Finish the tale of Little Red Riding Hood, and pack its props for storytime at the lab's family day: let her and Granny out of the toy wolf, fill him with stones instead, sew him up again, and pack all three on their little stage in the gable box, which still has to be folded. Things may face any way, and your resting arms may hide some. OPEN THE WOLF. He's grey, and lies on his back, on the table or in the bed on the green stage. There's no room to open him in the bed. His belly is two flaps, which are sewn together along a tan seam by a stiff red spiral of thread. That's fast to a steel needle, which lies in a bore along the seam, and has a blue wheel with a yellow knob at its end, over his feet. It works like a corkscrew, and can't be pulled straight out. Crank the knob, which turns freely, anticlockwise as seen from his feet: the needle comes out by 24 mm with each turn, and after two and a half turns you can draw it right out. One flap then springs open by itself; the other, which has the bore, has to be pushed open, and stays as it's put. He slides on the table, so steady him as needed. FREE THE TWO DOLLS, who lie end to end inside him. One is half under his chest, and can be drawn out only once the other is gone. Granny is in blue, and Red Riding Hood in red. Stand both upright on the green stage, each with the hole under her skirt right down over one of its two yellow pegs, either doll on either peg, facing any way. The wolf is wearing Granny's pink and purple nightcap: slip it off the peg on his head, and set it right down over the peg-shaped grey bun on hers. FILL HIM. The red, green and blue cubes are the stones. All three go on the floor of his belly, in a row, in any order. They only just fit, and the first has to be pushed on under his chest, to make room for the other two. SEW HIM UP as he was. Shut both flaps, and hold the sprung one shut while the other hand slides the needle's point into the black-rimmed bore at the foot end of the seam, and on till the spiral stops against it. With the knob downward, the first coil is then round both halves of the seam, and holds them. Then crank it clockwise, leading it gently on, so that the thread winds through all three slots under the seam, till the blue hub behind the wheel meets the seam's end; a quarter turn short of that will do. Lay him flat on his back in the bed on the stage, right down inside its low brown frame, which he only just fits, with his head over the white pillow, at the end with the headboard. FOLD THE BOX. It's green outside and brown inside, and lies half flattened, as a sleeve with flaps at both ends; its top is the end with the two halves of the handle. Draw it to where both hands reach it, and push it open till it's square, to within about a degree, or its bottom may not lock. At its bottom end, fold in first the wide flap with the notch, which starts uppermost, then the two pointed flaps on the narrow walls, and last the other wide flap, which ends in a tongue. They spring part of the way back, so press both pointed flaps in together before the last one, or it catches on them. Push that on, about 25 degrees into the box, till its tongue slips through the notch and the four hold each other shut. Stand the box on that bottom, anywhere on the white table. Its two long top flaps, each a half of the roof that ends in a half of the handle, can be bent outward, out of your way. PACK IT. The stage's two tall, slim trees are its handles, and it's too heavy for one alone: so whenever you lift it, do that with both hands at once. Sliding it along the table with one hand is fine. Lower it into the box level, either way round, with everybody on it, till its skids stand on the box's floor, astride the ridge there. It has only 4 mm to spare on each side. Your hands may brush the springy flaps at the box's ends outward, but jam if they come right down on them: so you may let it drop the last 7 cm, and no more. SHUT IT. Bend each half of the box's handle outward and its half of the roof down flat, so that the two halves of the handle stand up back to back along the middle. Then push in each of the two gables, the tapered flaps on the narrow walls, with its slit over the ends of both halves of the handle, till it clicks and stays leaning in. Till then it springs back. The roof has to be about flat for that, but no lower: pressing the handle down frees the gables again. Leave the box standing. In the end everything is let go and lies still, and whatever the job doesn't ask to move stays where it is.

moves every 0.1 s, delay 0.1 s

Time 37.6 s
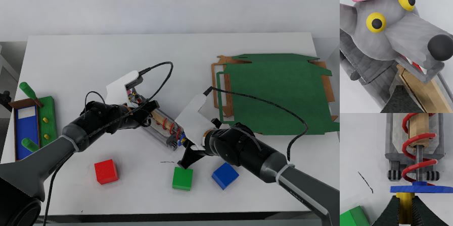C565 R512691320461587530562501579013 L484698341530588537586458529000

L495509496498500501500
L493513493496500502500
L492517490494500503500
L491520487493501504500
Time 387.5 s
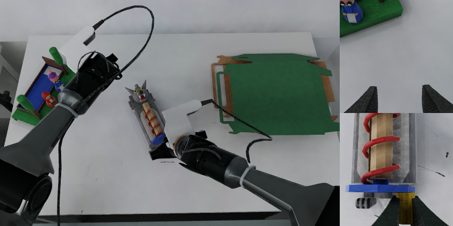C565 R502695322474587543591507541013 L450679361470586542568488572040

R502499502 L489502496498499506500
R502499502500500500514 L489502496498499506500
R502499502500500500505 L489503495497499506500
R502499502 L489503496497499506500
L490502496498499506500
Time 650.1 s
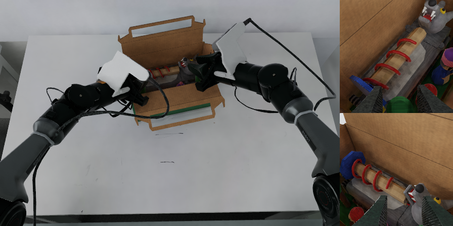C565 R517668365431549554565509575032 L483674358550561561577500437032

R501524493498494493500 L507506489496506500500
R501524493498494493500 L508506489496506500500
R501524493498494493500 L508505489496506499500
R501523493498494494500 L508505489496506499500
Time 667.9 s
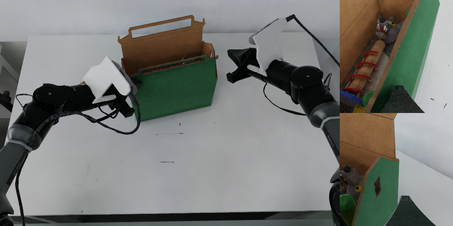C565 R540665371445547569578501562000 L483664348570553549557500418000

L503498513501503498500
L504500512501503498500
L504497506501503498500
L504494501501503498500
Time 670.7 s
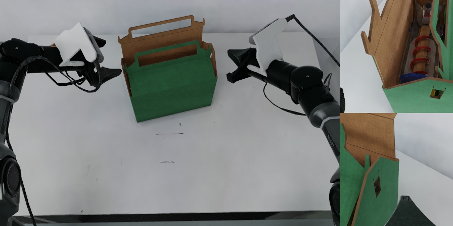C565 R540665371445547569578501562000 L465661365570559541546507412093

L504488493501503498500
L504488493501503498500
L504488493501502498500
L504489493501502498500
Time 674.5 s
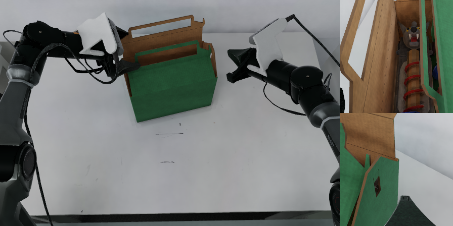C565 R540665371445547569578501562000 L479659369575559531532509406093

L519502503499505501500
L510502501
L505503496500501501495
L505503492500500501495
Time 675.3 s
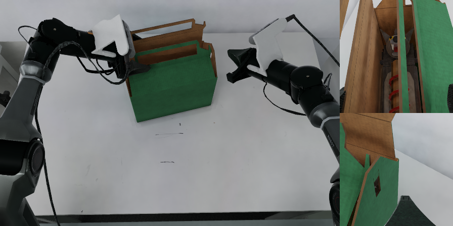C565 R540665371445547569578501562000 L486661366576560523525506403080

L507501491501500501490
L507500496501500500490
L507500498501500500490
L507500499501500500490
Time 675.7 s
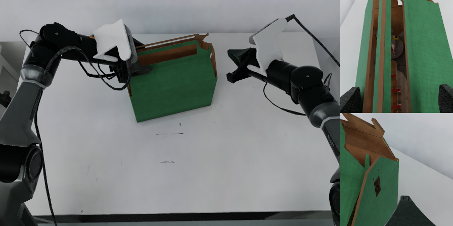C565 R540665371445547569578501562000 L487661364576560523525506403065

L507501499500500500490
L507501500500500500491
L507502499500500500490
L507502499500500500492
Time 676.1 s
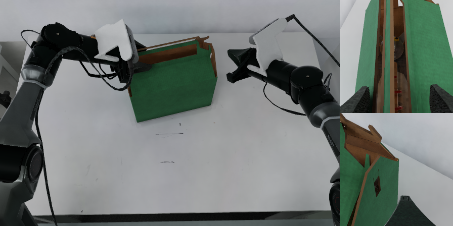C565 R540665371445547569578501562000 L487661364576560524525507403050

L508503499499500500490
L508504499499500500492
L508505498499500500490
L508505498498500500492
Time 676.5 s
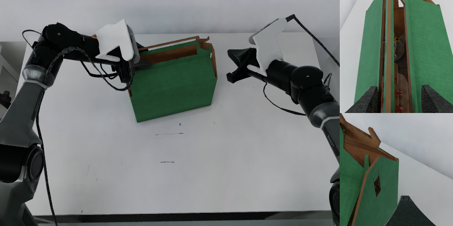C565 R540665371445547569578501562000 L488661364576560524525507403037

L509506498498501500490
L509506497498501499492
L509507497497501499490
L508507497497501499493
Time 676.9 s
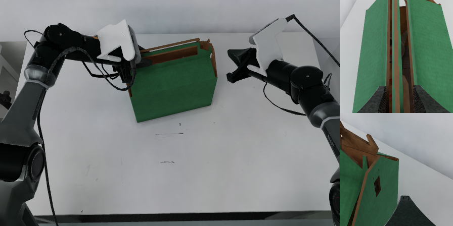C565 R540665371445547569578501562000 L488662365576560524525507403024

L508507496497501499491
L507508496497501500494
L507508496497501500492
L507507496497501499495
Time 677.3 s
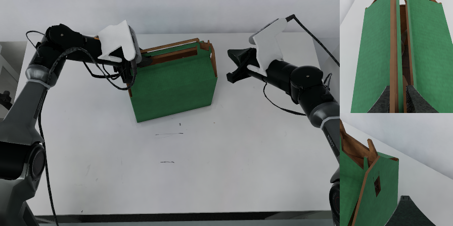C565 R540665371445547569578501562000 L489663365576560523525505403013

L507507496497501499494
L506504496
L506502497
L506497498
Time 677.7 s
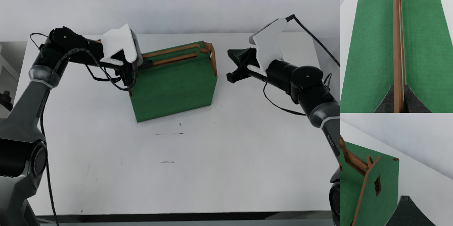C565 R540665371445547569578501562000 L489667364576561520525501403007

L506496498
L506496498
L507494498
L508492499502500499500
L509490500503500500505
L510488501504500500505
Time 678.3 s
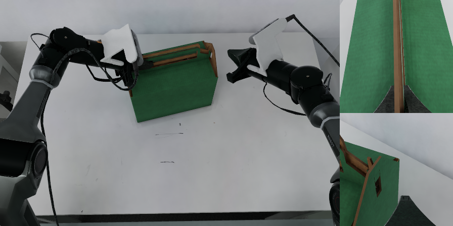C565 R540665371445547569578501562000 L489667364576561520525501403008

L513487502504500500507
L511491505
L515494507
L516497509501498501500
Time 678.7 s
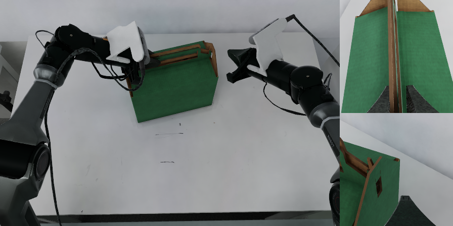C565 R540665371445547569578501562000 L494662364578559521523504403015

L511502509
L510504509501497502500
L509504509501497502500
L509503509501497501500
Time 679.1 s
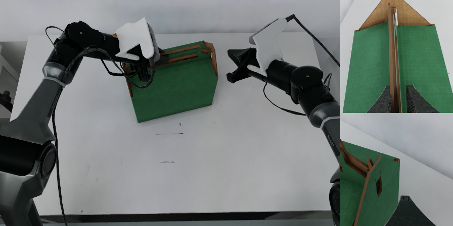C565 R540665371445547569578501562000 L500661365578559521523505403015

L507503509
L503502509
L501505508500498502500
L500508507499498502500
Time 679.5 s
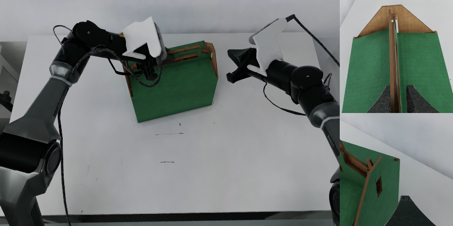C565 R540665371445547569578501562000 L503662366578559521523504403015

L501510506498498501500
L500509505
L499507505
L499505505
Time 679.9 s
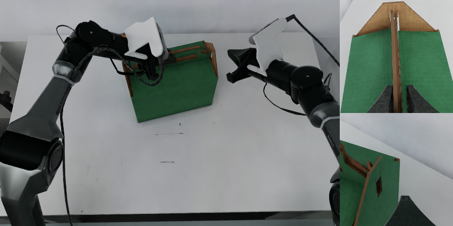C565 R540665371445547569578501562000 L503663366578559521523503403015

L499504504
L499504504
L498504504
L498503505
L498503505
L498504504
L498504504
L498503505
L498503505
L498503505
L498503504
L498503505
L498503504
L498503504
L498503504
L498503504
L498503504
L498503503
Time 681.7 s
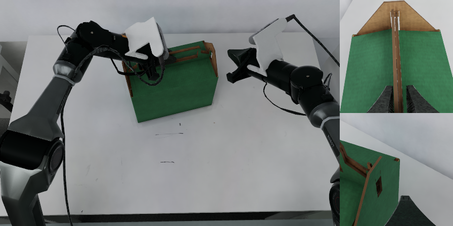C565 R540665371445547569578501562000 L504664366578559521524503403015

L498503502
L499503501
L499503501
L499503501
L499502501
L499502500
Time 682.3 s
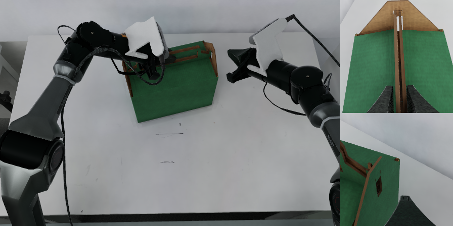C565 R540665371445547569578501562000 L503664367578559522525503403015

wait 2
L499503500
L500506500499500501500
L501508499498500501500
L501509499
L501511498497500501500
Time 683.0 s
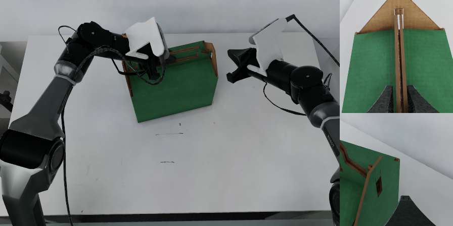C565 R540665371445547569578501562000 L504665367577560521525502403015

L501512498497500501500
L501510498497500501500
L501508498
L500506498
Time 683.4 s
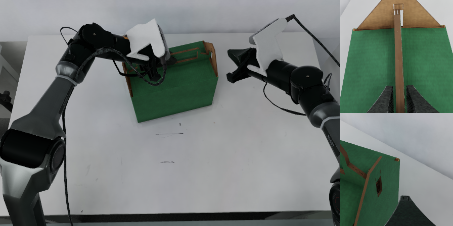C565 R540665371445547569578501562000 L504666367577560521525501403015

L500505498
L500505498
L500505498
L500505498
L500505498
L500505498
L500504499
L500502499
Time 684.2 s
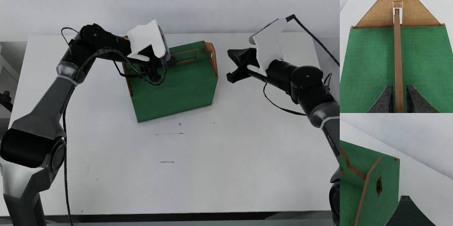C565 R540665371445547569578501562000 L504667367577561520525500403015

hold
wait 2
L489494497502500501507
R500501500 L479487495505500502507
L469479492507500502508
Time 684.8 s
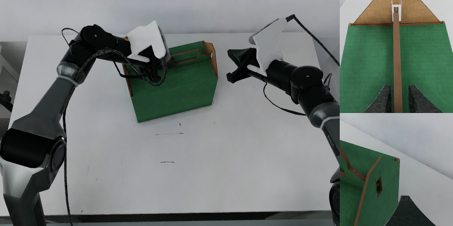C565 R540665371445547569578501562000 L503668366576561520525499403020

L462472492509499502505
L458471491507497501500
L457475490505495500500
L466482493503495500500
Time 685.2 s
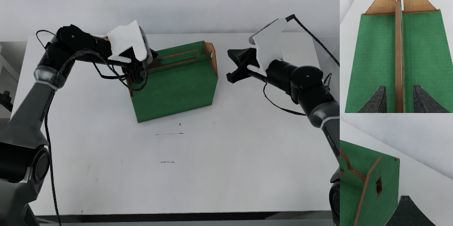C565 R540665371445547569578500562000 L492662364575562526528506404026

R497503500500499500500 L467486491502494499496
R495505501 L465488487501494497500
R494505501499498500500 L469490488501495497500
R492506500 L471495485499495493486
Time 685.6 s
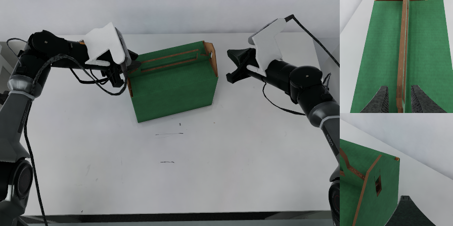C565 R540666371445547569578500562000 L480658360572561532535507407022

R491505499500497500500 L473501481497495490486
R491504499500497500500 L476504481496496490494
R493501499 L482508486498497492493
R494500499 L488510490499498493493
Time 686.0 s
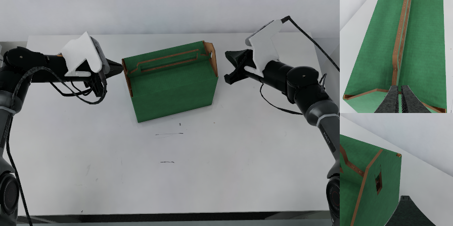C565 R539668372445548568577500563000 L471659355574557535542501409004

R494498498 L491512492499499494500
R495498498 L494507496500500496500
R495497498 L496506499
R495497498 L498506500
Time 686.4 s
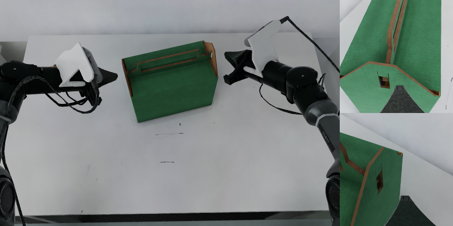C565 R539669372444548568577500564000 L468663352576555536544498410000

R495497499 L499507501
R495497499 L499508501501500498500
R495497498 L499508501
R495497498 L499509501
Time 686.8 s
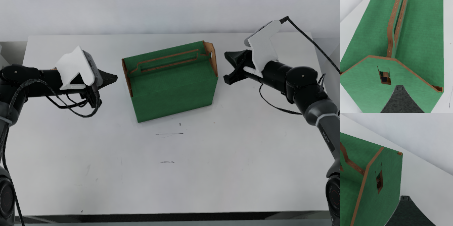C565 R539669372444548568577500564000 L468666352575554537544500410000

R495497498 L500507501
R495497498 L500505500
R495497498 L500504500499501497500
R495497498 L501503500498501497500
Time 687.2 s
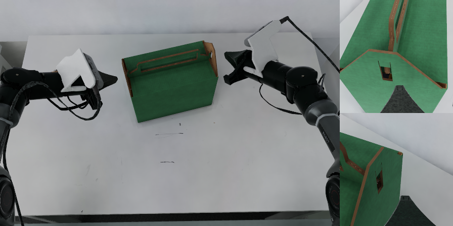C565 R539669372444548568577500564000 L468667353575554539545502411000

R495497498 L501503500498501497500
R496497499 L501503500498501497500
R497497499 L501502500498501497500
R498497500 L501502500498501497500
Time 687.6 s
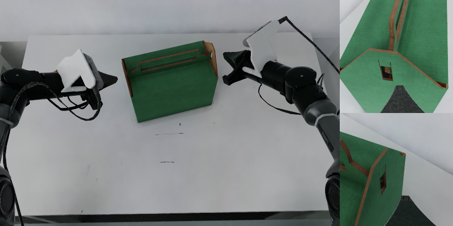C565 R538669372444548567577500564000 L468667353575554539545502411000

R499498500 L501503499498501498500
R499498500 L501503499498501498500
R499497500 L501503499498501497500
R499497500 L501502499498502497500
R499497500 L501502499498502497500
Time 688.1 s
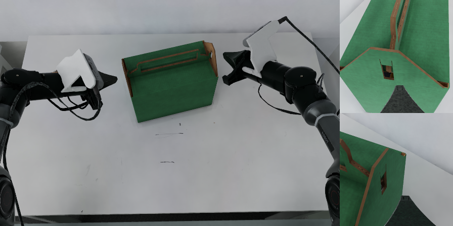C565 R538669372444548567577500564000 L467668353575554539546502411000

R499497500 L501501499498502497500
R499498500 L501501499498502497500
R499498499 L501501499498502497500
R499498499 L501501499498502497500
R499498499 L501501499498502497500
hold
L502498499
R499498499 L501498499
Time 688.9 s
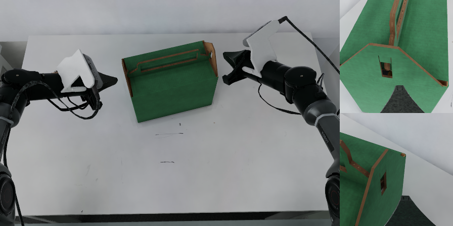C565 R538669372444548567577500564000 L467668353576553537545499411000

hold
hold
hold
hold
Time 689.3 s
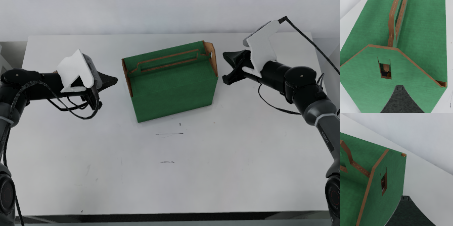C565 R538669372444548567577500564000 L468668352576553537544499410000

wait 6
R496500499501499500500 L505499502
R491499498 L510499504
R487499497 L515499506501499500500
R486499497 L518499506
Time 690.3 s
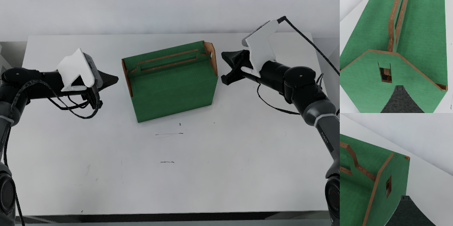C565 R536668371442547567576501565000 L469668353577552537544499410000

R488499499 L518498507
R490498501 L517498507
R495498502 L512498506
R495498502 L511499505
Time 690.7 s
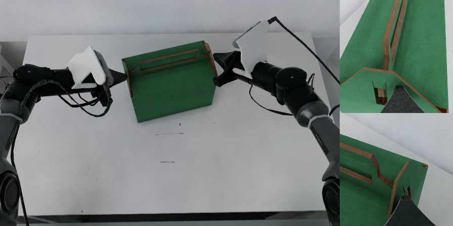C565 R531667370441547566575501566000 L474667355577552537544500410000

R496498502 L510498505
R495498502 L511498505
R497499503 L508498504
R496500502 L505499503
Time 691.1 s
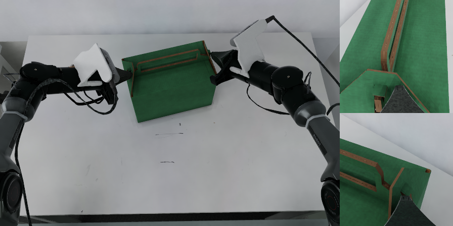C565 R529666370442547566575501566000 L477667356577552537544500410000

R495501502 L503499502
R494503502 L502499502
R496503502500502499500 L502499502
R499503503 L502499502
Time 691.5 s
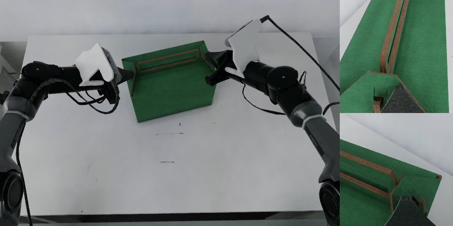C565 R526666369441547566575502566000 L478667356577552537544499410000

R500504503 L501499502
R501504503501502498500
R502504503501502498500
R502505503501502498500
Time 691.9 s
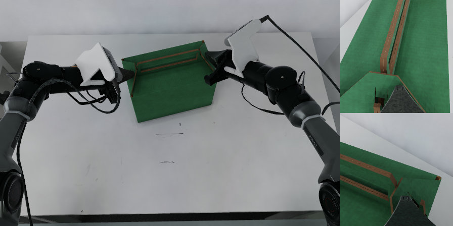C565 R526665370441546566575502566000 L478667356576552538545499410000

R502505503
R502505502
R502505502
R502506502
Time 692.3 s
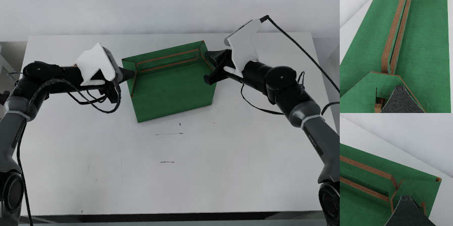C565 R526665370441546566576502565000 L478667356576552538545500411000

R502506502
R502506502
R502506502
R502506502
R502506501
R502506501
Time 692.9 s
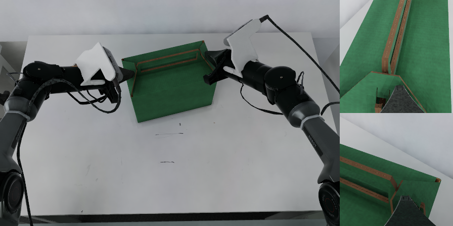C565 R526665370441546567576502565000 L478667356576552538545500411000

R502506501
R502506501
R501506501
R502506501
R502506501
R502506501
R502506501
R502506501
R502506501
R502506501
R513508502 L488502496
R525509504498500499500 L475503492499501500500
R536508506498500499514 L465504488500501500514
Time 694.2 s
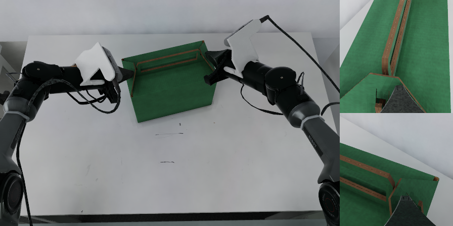C565 R527666370442546568576500565000 L477666356576552538545500411000

R540505506499500500508 L460504486501501501508
R536499505499499499526 L464500487504501503527
R529494504500498499522 L470496489505501505522
R523491503499498500512 L476495490505501505512
